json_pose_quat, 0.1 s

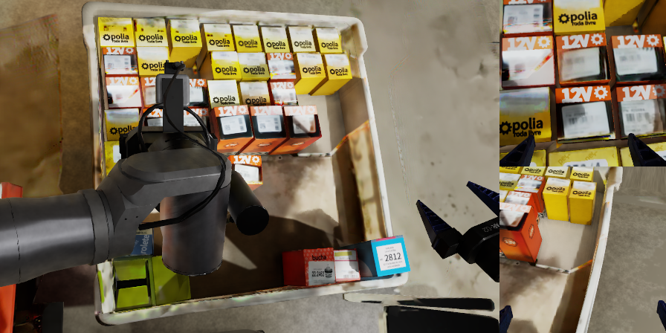R 248 -322 239, 79 21 -57, 27 -96 2, 103. L 376 106 135, 62 -1 -79, 3 -100 3, 70. Camera 139 210 845, 23 -31 -92, -7 -95 31
{"right": {"position": [0.248, -0.322, 0.239], "rotation": [0.054, -0.878, -0.128, -0.459], "gripper": 0.103}, "left": {"position": [0.376, 0.106, 0.135], "rotation": [0.010, 0.945, 0.020, 0.326], "gripper": 0.070}}

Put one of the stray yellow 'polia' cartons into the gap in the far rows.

{"left": {"position": [0.383, 0.164, 0.115], "rotation": [-0.006, 0.945, 0.025, 0.325]}}
